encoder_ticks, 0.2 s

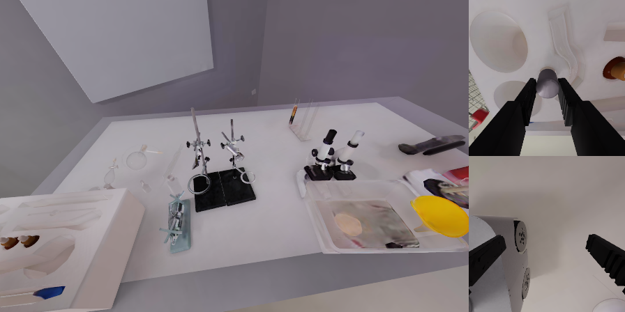R joints -96 78 100 -102 20 48 -9, 253 -423 -330, 19 0 -98, -1 -100 0, 82. L joints -33 1 -15 -104 -92 97 -20, 442 718 197, 0 0 -100, 9 -100 0, 21. Base. Camera 327 0 623, 71 1 -71, 0 -100 -1
958,2939,3186,884,2275,2590,1945,82,1678,2055,1880,865,1004,3154,1823,21,0,0,2048

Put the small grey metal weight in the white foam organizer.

958,2939,3186,884,2275,2590,1945,82,1680,2055,1882,864,1005,3152,1823,16,0,0,2048
